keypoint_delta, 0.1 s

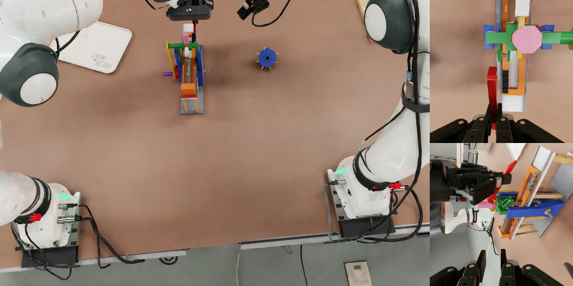R 80 788 705, -73 42 -54, 33 91 27, 23. L -74 855 744, 2 99 14, -100 2 -2, 9. Camera 1088, -1 94 33, 100 1 0

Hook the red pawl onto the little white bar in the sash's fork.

R500500500501504501499496499 L493508497501498508485499507
